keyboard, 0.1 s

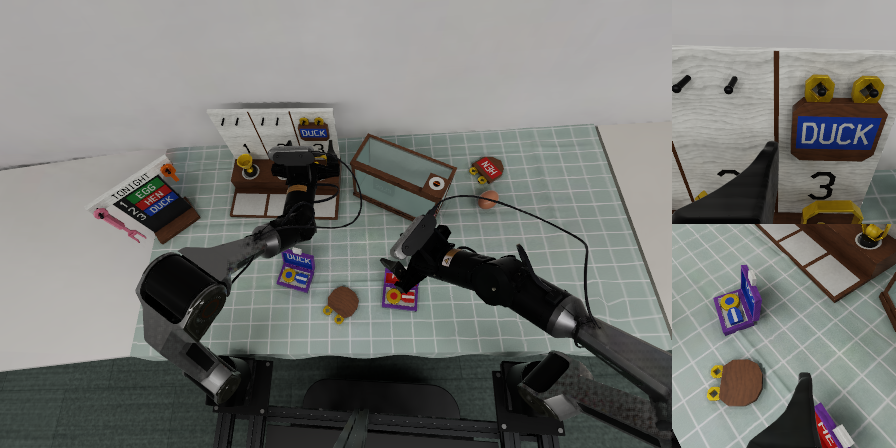R 55 663 228, -59 67 44, 63 4 78, 63. L -121 656 476, 7 20 98, 100 -1 -7, 86. Camera 850, -9 91 40, 100 9 0

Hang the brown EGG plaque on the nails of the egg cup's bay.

R> a13 f11 s9 k1 z6 L> x1
